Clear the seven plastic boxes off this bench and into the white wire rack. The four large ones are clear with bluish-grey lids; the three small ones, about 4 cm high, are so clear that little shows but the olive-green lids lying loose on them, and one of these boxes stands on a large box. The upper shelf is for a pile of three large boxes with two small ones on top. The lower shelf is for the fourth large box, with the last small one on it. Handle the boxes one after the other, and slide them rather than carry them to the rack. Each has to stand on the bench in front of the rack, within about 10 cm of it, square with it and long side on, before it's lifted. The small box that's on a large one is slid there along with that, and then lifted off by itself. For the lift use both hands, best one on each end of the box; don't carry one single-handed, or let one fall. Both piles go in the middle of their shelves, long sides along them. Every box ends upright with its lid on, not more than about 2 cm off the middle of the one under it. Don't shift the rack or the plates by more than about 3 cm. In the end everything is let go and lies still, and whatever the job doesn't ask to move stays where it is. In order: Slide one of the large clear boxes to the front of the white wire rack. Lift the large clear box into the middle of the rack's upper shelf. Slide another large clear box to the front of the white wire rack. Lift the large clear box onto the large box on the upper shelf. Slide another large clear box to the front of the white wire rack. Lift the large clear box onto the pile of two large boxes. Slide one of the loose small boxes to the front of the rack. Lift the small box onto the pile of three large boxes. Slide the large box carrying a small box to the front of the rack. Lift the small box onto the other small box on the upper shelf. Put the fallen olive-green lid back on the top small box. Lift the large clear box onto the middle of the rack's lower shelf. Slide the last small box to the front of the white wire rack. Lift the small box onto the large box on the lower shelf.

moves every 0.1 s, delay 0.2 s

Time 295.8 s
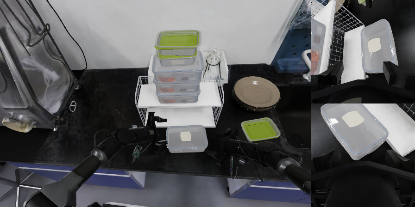C551 R545680330446567551562490578085 L489664337562567541505549413081

R498506494498499500500 L491543489470472482500
R498505496498500500500 L490533493477477487500
R496505493498498501500 L496519495485485491500
R493505490497496501500 L502512496489492493500
R491504488497494502500 L506507495491496493500
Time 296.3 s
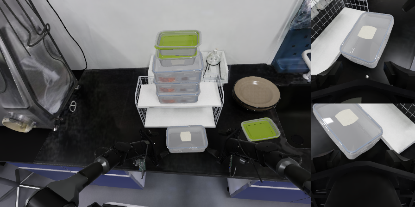C551 R547680332451567555566487574085 L482680333559569542543517412084

R491505488497494502500 L508506494492497493500
R491505488497494502500 L508506494492498493500
R490505487497494501500 L508506494492498493500
R491505488497494501500 L508504494493498494500
R494504491497496501500 L506502495495499495500
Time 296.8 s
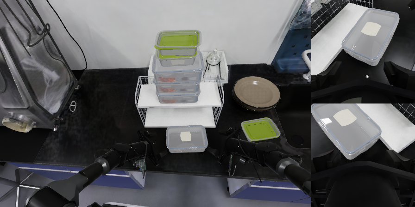C551 R546681332449567554565488575085 L482681333559569542547513413084

R496503494498497501500 L504500497497500497500
R498502497 L504500497
R500502499 L502500499
hold
hold
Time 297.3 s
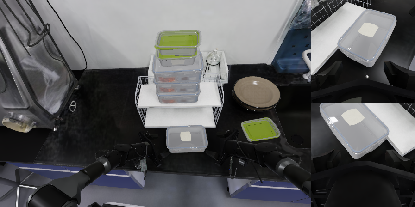C551 R545681330447568551562490578085 L484682332561569540547509412084

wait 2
R494516502495498500500 L507515502495501502500
R488533505490497499500 L512531503491502504500
R486532509491496499500 L515531505491502504500
R486521512495497500500 L513523506494502503500
R486507513 L514509508
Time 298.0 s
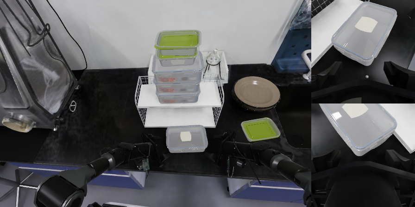C551 R542691330446573542559498580085 L486690332559574532545503411084

R485498512 L514500509
R487494511 L513496507
R490493509 L510495505
R492494508503501500500 L508496504
R492493507503501500500 L508496504503499501500
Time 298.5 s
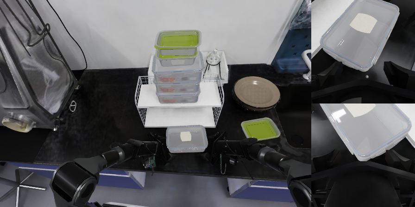C551 R537694332445574538557500582085 L492693333559575529545499410084

R489491504502499502500 L509494500503502499500
R486490501502497503500 L511491497502504497500
R482488498502495504500 L513489494502506496500
R477487494502493505500 L514488491502508496500
R470488494502495505500 L508489493502507495500
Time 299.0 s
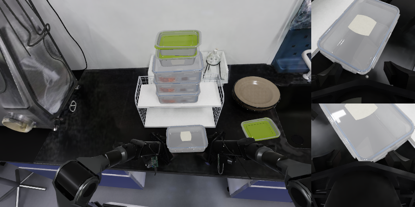C551 R536694332445574539558500582085 L493693333558576530546499411084

R463488494502497505500 L502490494502506494500
R457488494502498504500 L498490494502506494500
R454487493501498504500 L496490493502505494500
R457487492501497504500 L498489492502506494500
R460487493502496504500 L502489491502506494500
